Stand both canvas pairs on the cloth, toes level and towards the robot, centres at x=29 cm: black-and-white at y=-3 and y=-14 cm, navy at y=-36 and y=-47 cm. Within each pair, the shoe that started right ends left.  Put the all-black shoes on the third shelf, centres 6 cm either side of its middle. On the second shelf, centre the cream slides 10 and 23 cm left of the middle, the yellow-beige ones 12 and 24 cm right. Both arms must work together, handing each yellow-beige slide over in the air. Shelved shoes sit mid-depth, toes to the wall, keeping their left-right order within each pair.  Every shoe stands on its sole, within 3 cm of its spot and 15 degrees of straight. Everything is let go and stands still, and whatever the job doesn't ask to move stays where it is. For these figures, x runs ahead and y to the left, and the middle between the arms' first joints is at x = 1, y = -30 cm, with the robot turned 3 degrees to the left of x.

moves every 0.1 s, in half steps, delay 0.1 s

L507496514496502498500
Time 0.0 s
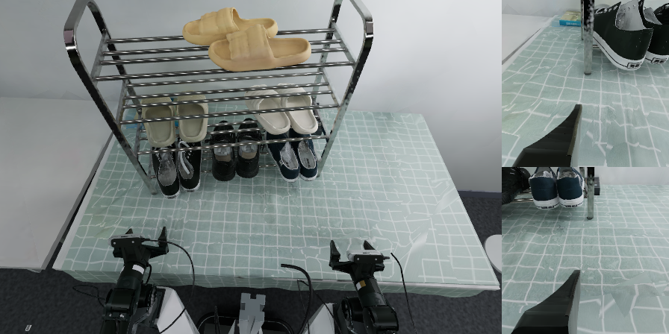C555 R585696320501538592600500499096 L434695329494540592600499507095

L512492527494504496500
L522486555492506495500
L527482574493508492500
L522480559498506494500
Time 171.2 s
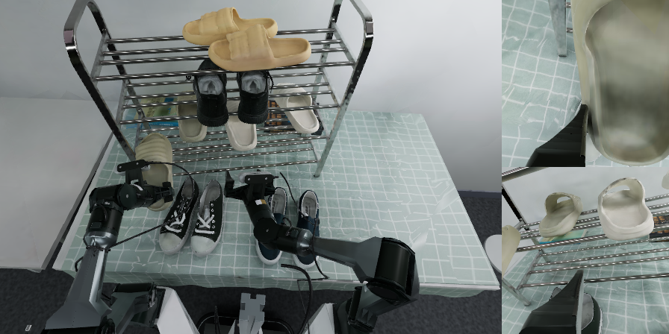C555 R504663358469527591593529523085 L446673347512586549596478516085

R502504444490492527489 L579470478496500472490
R504504440490492529489 L586464474496500470490
R504502446490494527495 L580466474496500474490
R506502441488494529490 L580464472498500476490
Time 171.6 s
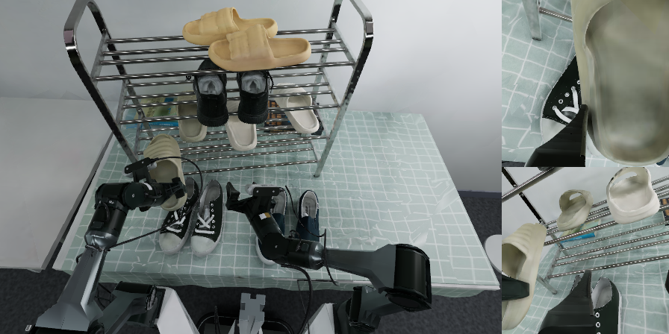C555 R503663348460526588586545526075 L457669346522585548589463525085

R507500433488492533490 L586464470498498476490
R510500449492496527494 L568468473499500482490
R512498447490496529495 L569470477501498482490
R512498439490494533495 L577472478503498484490
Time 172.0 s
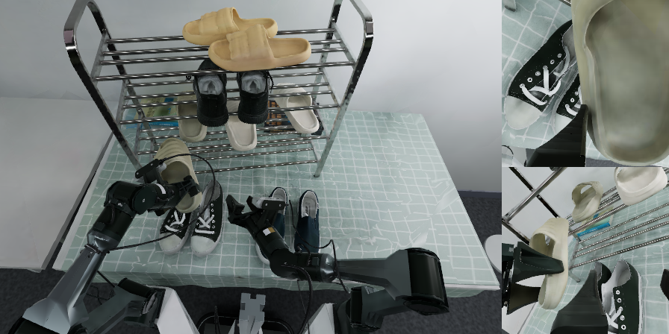C555 R502663337451525584576559527063 L467666343528584547583454532085

R513498429487492537500 L591476479501496482490
R511498433487492537500 L587482484501494484490
R513498457492496527500 L563490487501498490490
R514498473495500518500 L555494488502500494490
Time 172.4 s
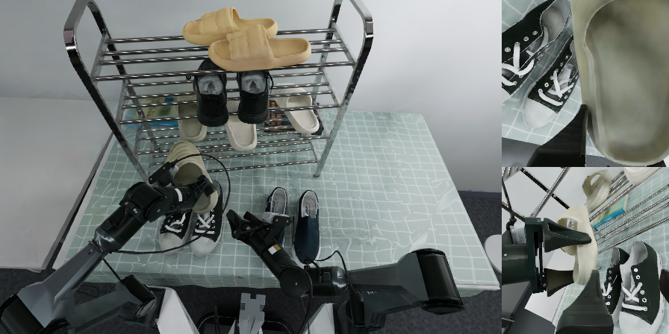C555 R502663326441521578561575526061 L480664341532581549575447540085

R515498483497502512500 L551496488500502496490
R513500487499502510500 L549498486500504496490
R513500491499502508500 L543498487502506498490
R514500495498502506500 L533496488502508500490
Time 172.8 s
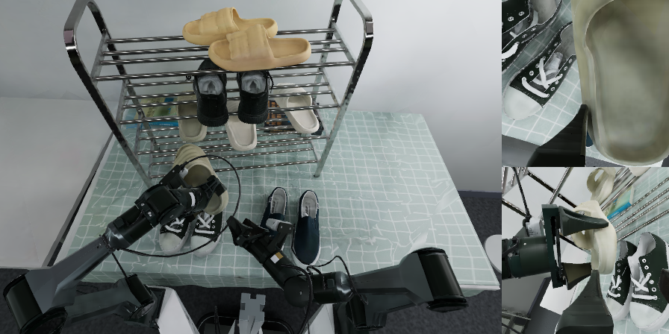C555 R502662322439519577555579525061 L486665341532581550571445544085

R514500501 L529494488502508500490
R514500505 L527496488502508500490
R512502505 L527496488502508500490
R512502505 L527496488502510502490
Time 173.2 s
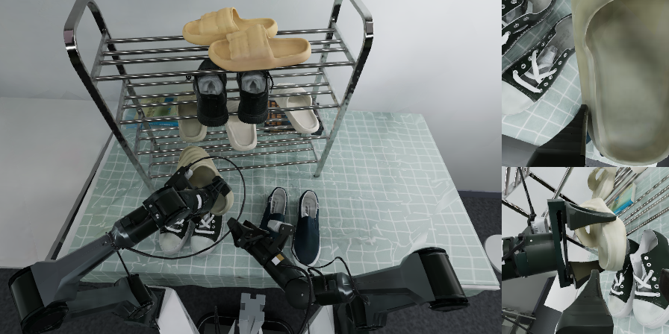C555 R502662321438518576554580525061 L489665341532580550568443546085

R512502505 L529496488502510502490
R512502505 L523496486502510502490
R512502505 L517496487502510502490
R510502505 L511496487502512504490
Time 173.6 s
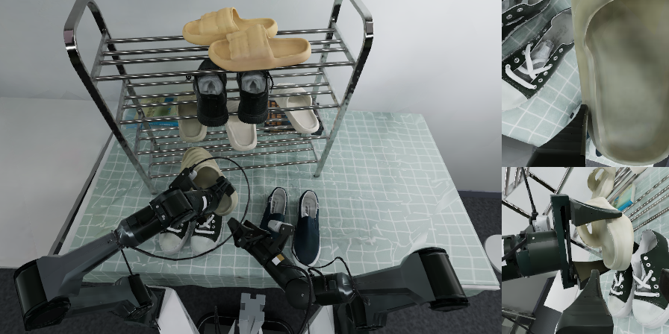C555 R502662322438518577554580525061 L491666341532580551567443548085

R508500503 L511496487502514504490
R504500502 L509496487502514506490
L509496487502514506490
L509496487502514506490
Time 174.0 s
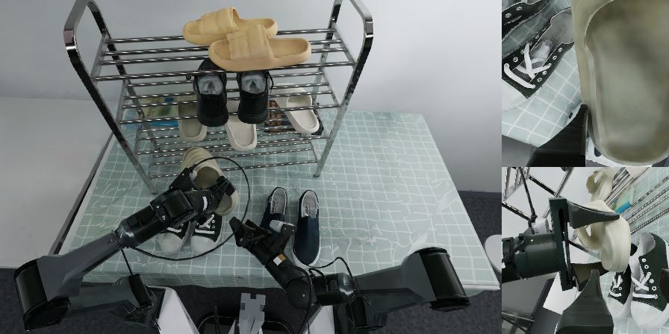C555 R503662322439518577554580525061 L491666341532580551566443548085

L509496487502514506490
L509494485502514504490
L509494485502514504490
L507496489502512504490
L505496490502510504490
L505496490502510504490
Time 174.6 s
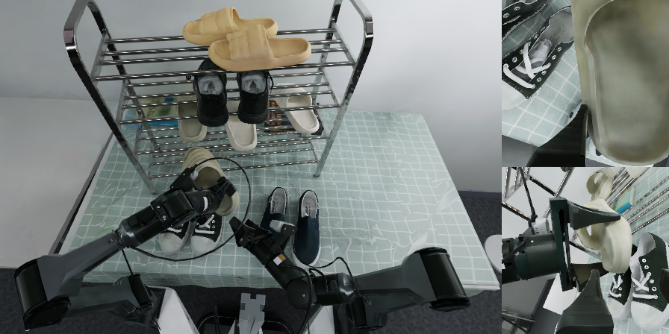C555 R503662322439518577554580525061 L492665341533580551568443546085

L505496490502510504490
L505496490502508504490
L503496490502508504490
L503496492500508504490
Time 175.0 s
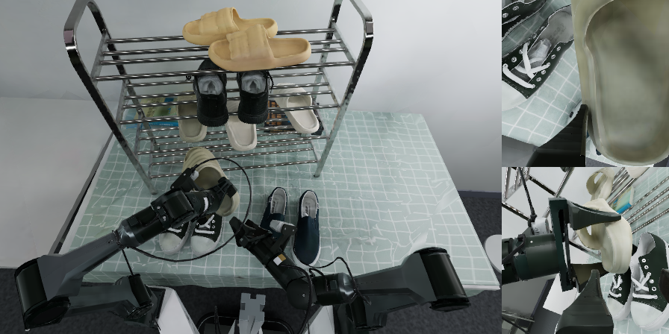C555 R503662322439518577554580525061 L492665340533580551568443546085

L503498492500508504490
L501498492500508504490
L501500490500508504490
L501500490500508504490
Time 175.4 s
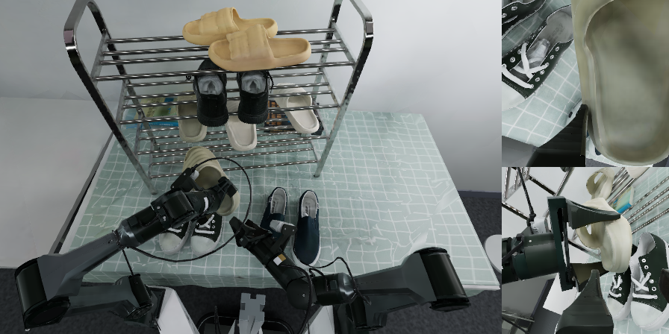C555 R503662322439518577554580525061 L492665340533579551568442545085

L503500490500508504490
L501500490500508504490
L501500490500508504490
R495500512506498502500 L501500490500508504490
R488500523510496501500 L501500490500508504490
R476500534512494501500 L501500490500508504490
R467506536512492499500 L501500492500508504490
R470508522506492500500 L499500492
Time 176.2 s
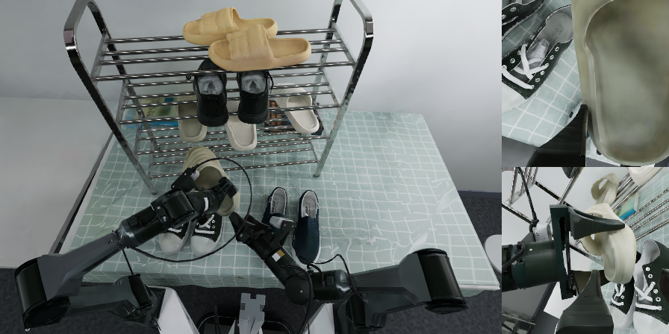C555 R502662327438512578553579530061 L493665340533579551570443543085

R469508520 L500500494
R469504520 L500500494
R470504522 L500500494
R473502518 L498500496
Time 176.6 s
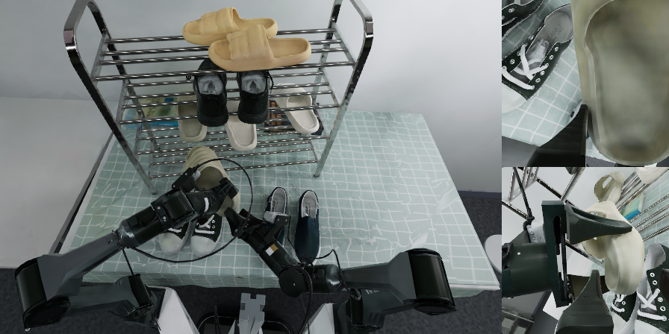C555 R499663330437511577553579532061 L493665340534579551570443542085

R475502516 L498500496
R477502514 L498500496
R477504514 L498500496
R479504516 L498500496
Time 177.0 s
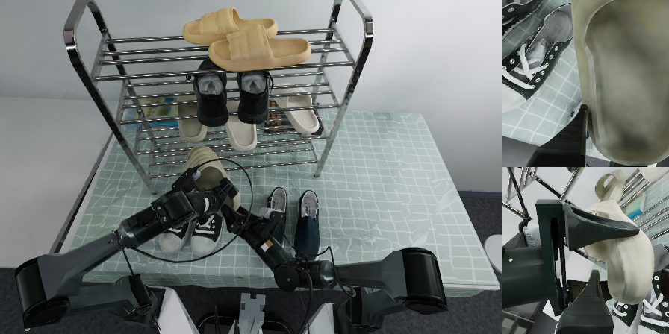C555 R496663332437511577553579532061 L493665340534579551571443542085

R479504516 L498500496
R481502511 L498498496
R484502507
R488502505
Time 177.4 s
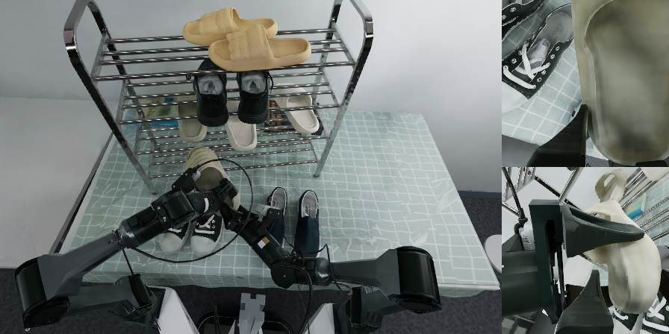C555 R495663334437511577553579532061 L493665340533580550571444543085

R490502503498498500460
R490500503498498500460
R490502503498498500460
R488496501500498500473
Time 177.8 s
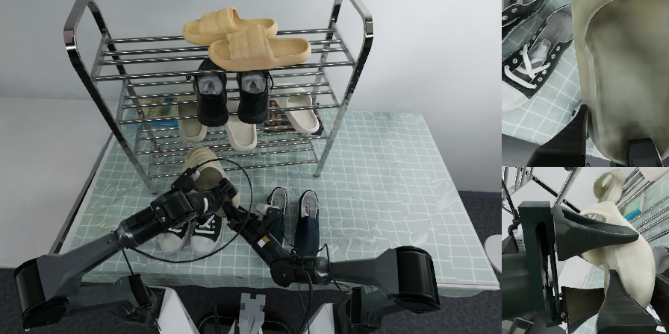C555 R495664335438512577553579531027 L492665339533580550571444543085

R488496501500498500474
R488496501500498500474
R488496501500498500474
R488498501
R488496501
R488496501
R488496501
R488496501
R488496501
R490496501
R492498501
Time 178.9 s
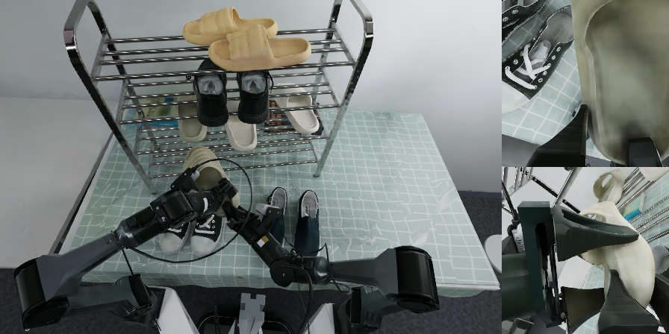C555 R495664335438512577553579531027 L492665340533580551571444543085

R494498498 L504502498
R494498498 L504502498
R494498498
R494498498 L504502498
R494498498 L504502498
R494498498 L504502498
R494498498 L504502498
R494498498
R496498498 L504500498
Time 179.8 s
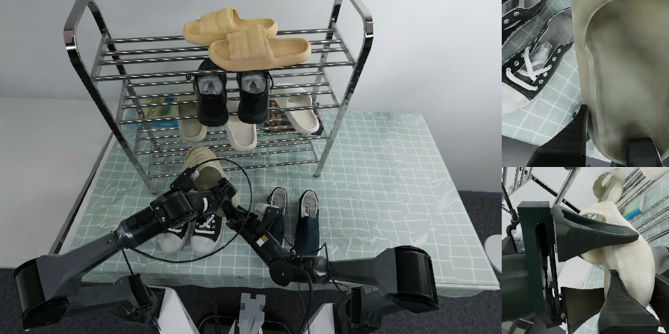C555 R494664335438512577554579531027 L492665340532580551571444543085

R496498498 L504500498
R496498498 L504500498
R496496498 L504500498
R498496498 L506500498
R498498498 L506500498
R498496498 L506498498
R498496498 L506498498498500498514
R498496498 L506500498498500498511
R498496498 L504498500498500498507
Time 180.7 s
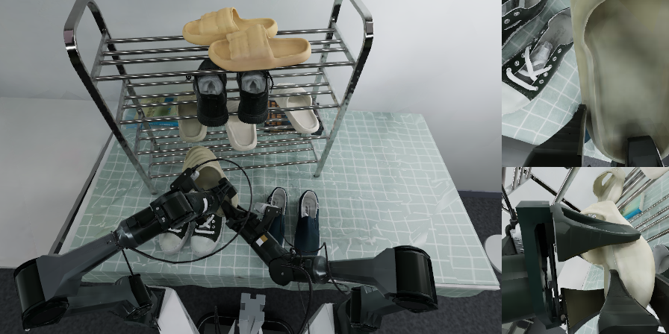C555 R494664335437513577554579531027 L492665339533580550571444542094

R502496498 L498498506
R502496498 L496498506
L497498508
L488480497
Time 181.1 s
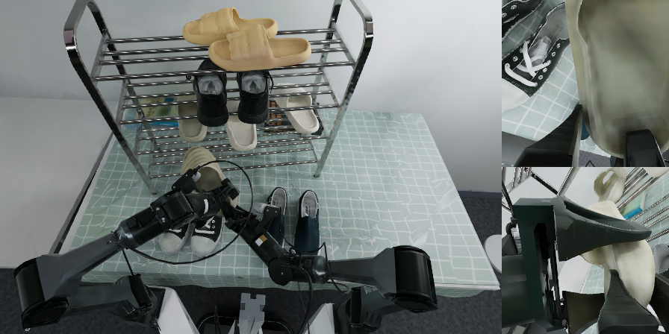C555 R494664335437513577554578531027 L493665338534580549572444542094

R502498500 L481462485
R521496482500502504490 L474450480
R542496467 L468446478502492498500
R569498483491508515490 L469464490502492500500
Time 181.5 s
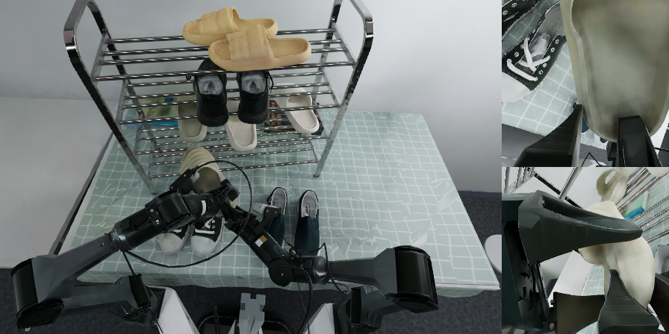C555 R494663332435511576552579533027 L493659334536580548572443540094

R589500512484516523490 L472482500500490502500
R574498525486516523490 L474496506500490506500
R578484528486518527490 L476500508498490506500
R586474528490516531490 L477498510500490506500
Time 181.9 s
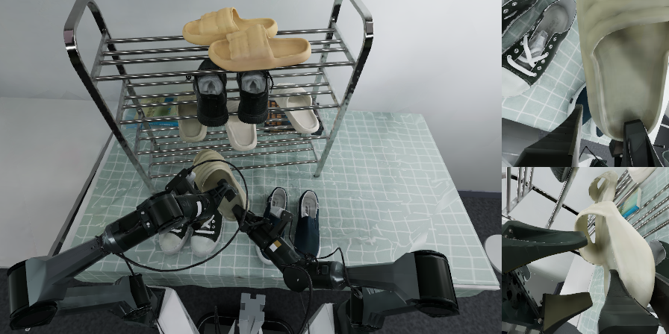C555 R504662333438511577545586524027 L492657333538579549571442540094

R584472524492516529490 L477498510500490506500
R585472512492512529490 L477500510498490506500
R584468500492510529490 L476500508498490506500
R590464494492510531490 L477500510498490506500
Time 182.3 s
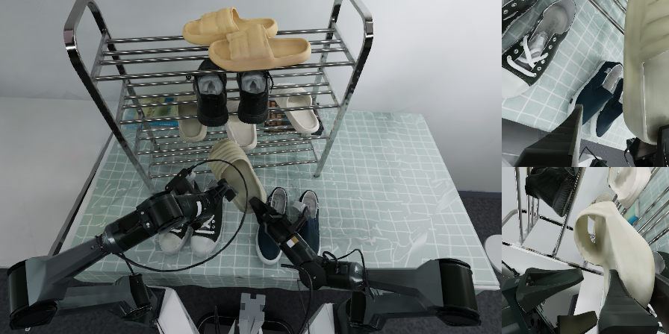C555 R516656334441504580531594518027 L492657333538579549571442540094

R566478495493508521490 L477502510498490506500
R571494507491512519490 L474504522502494504500
R581504516487516517490 L470508534506498504500
R598506521485518519490 L469512542510504503500
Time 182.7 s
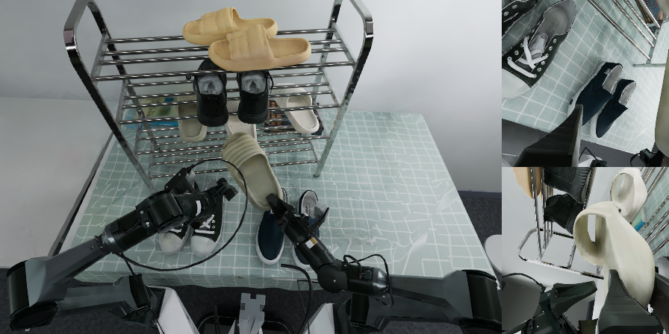C555 R526651334444499583520597515027 L491657335538578550571441539094

R573508515489514515490 L476510530508502503500
R570510519491518513490 L476510534510504503500
R576512527491524511490 L473512542514506501500
R593512535489528511490 L470516552518508501500
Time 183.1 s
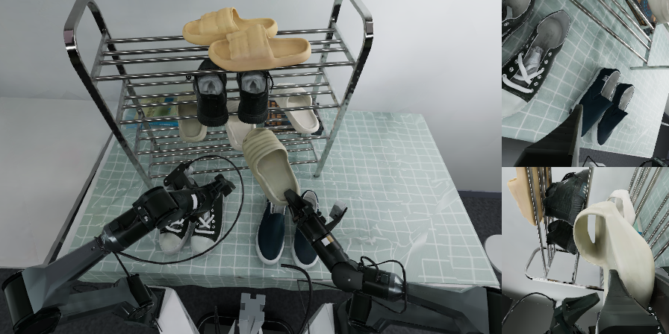C555 R537650338451498587513599509027 L489659340541575552573439531094

R572512525491522509490 L475510538512506501500
R571514515495522508490 L477510538512506501500
R581512508496524506490 L475512542514506501500
R591512509498528506490 L475514546516506501500
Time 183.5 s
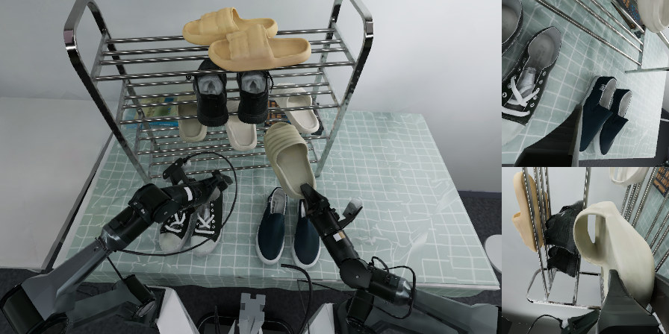C555 R548650341462498592510599506027 L487661347545570556573436521094

R589510506500528506490 L476518552520508503500
R582512498500526504490 L476522558524510502500
R560512498500520502490 L479528564527510506500
R540510499500514500490 L483532565529510508500
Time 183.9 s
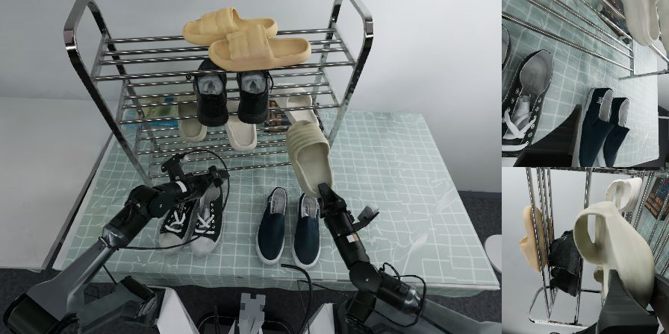C555 R559649341472496596507600507027 L486663355550561562574433506094

R528508500500510502490 L491534569533504512500
R520512501498508500490 L497536570537500515500
R520512501498508500490 L505534570539492519500
R520510501498508500490 L513534563542490523500
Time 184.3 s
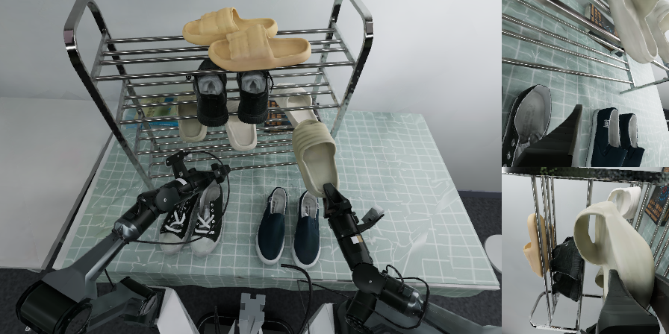C555 R560649341474495596508599507027 L487667365548549572578438490094

R518510501498508502490 L520530561542486523500
R518510501498506502490 L522528559542486525500
R518508501498506502490 L526518552536484531500
R514510499 L530508548530480532500
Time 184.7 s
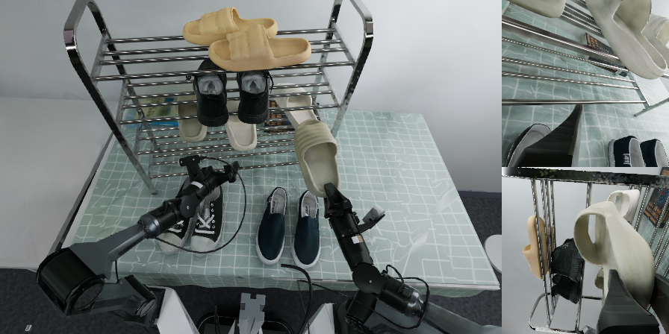C555 R561649341475495597507599507027 L492671374538536586586453482094

R512510499 L533494542523474536500
R512510499 L535482538519470537500
R512510499 L536474531513468539500
R510510499 L532476526509470537500
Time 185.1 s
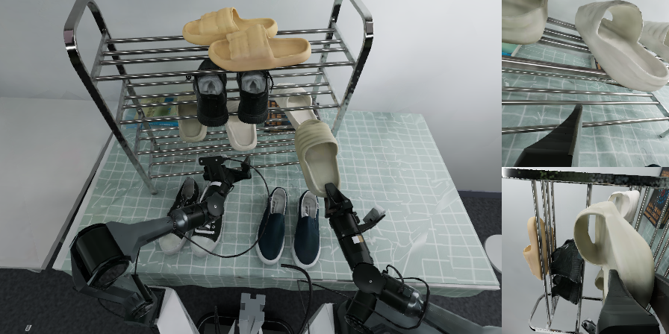C555 R561649341475495597507599507027 L500669379518529594596473490094

R512510499 L521484519504478528500
R510510499 L517488515502482524500
R510510499 L517488515501484518500
R510510499 L519486515501486518500
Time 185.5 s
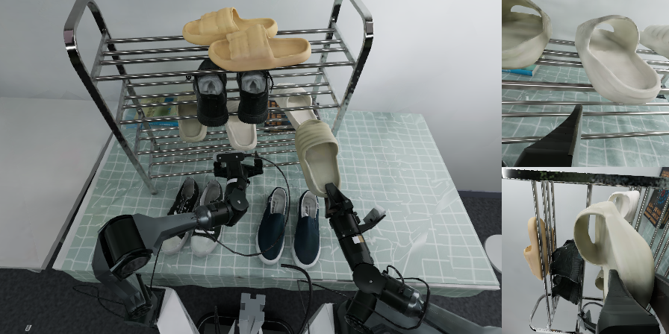C555 R561649341475495597507600507027 L504666381502529596599488502094

R510510499 L517490515501488514500
R508510499 L513492513501492512500
R508510499 L511494513503492510500
R510510501 L513492513503494510500
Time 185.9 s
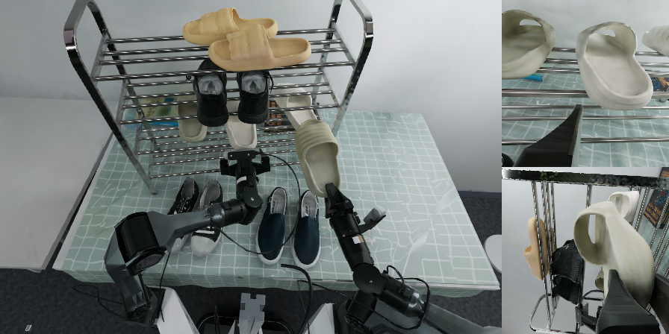C555 R561649341476495597507600506027 L507664382493528596600496508094

R510510501 L515492513503492510500
R508510499 L513492513501494508500
R508510499 L507496514
R508508499 L503498512
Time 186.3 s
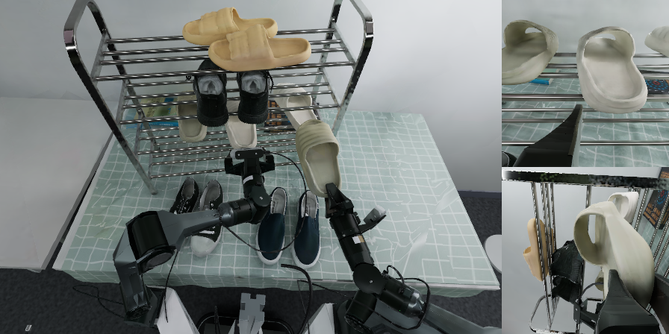C555 R562649341476495597507600506027 L508663382488527596599501513094

R508508499 L503500512
R506508500 L503500512
R506508500 L503500514
R508508499 L503500514
R508508499 L503500512
R508508499 L503502512
R508508499 L503502514
R508508501 L503502512
R508508501 L503500512
R508508499 L503502512
R506508500 L503502514
R506508500 L496502528502504498500
R508508499 L487504545502506498500
R508508499 L488508557502506498500
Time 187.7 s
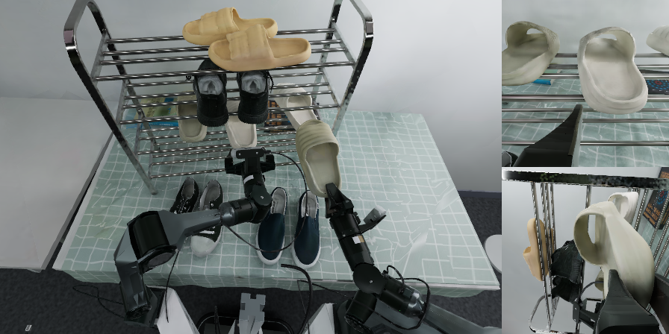C555 R562649341476496597507600506027 L507663383487527595599502513094

R508508499 L490512563502506498500
R508508501 L498514562502506498500
R508508501 L503514564502506498500
R508508499 L502510562502506496500
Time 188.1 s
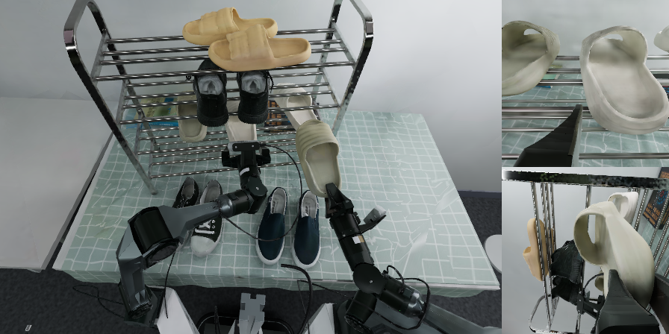C555 R562649341476496597507600506027 L505665391487527595599503513094

R506508500 L502510560502506496500
R508508499 L503506544502506496500
R508508499 L504502530504506498500
R508508499 L504498522504504498460
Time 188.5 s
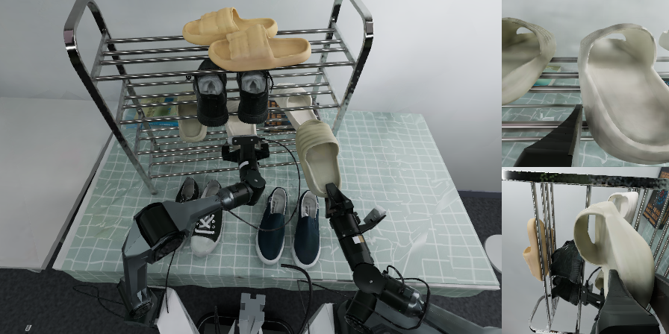C555 R562649341476496597507600506027 L505667396488527595599503512094

R508508499 L505498520502504498460
R508508501 L503500518502504496460
R508508499 L503500516502504498460
R508508499 L501500516502504498460
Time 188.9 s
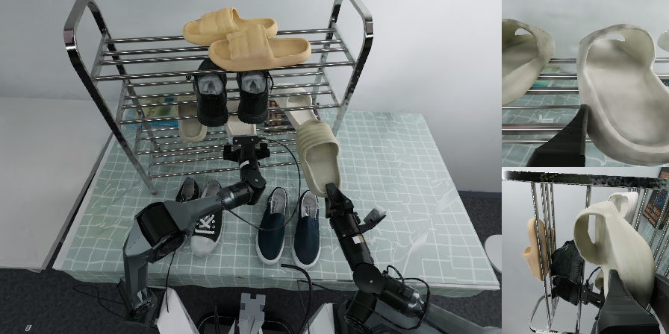C555 R562649341476496597507600506027 L505667397488527596599502512085

R506508500 L502492496504506498490
R506508500 L503488480504508498490
R506508500 L502486472504510498490
R508508499 L502484476504508498490
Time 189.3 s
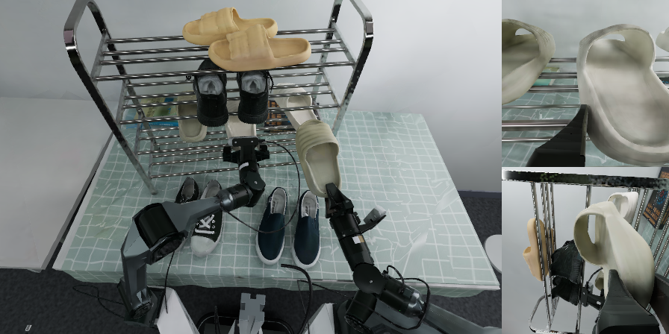C555 R562649341476496597507600506027 L506667393490526596599503510085

R508508499 L501482482506506498490
R508508499 L501480484506506496490
R508508499 L499478488506506496490
R508508499 L499476490508504495490
